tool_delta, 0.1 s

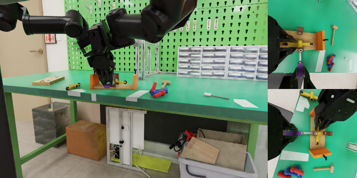R -112 125 776, 10 92 38, 99 -6 -11, 22. L -129 127 893, 47 88 -5, -13 2 -99, 21. Camera 172, 0 19 98, 100 0 0

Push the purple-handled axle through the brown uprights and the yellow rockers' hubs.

R500500500500500500478 L500497497500500500508
